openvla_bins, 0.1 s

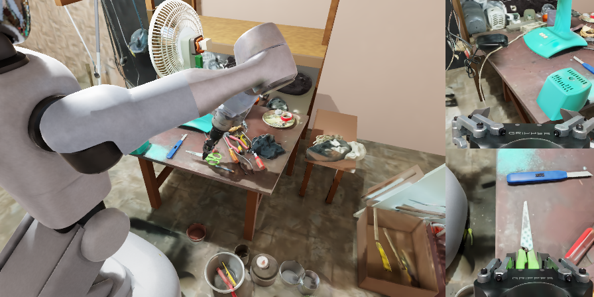R -68 27 1080, -34 61 71, 40 -59 70, 31. L -550 -102 1092, 57 6 82, 70 48 -53, 103. Camera 766, 0 -76 -65

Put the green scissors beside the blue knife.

125 127 130 128 139 137 0 128 128 128 128 128 128 255
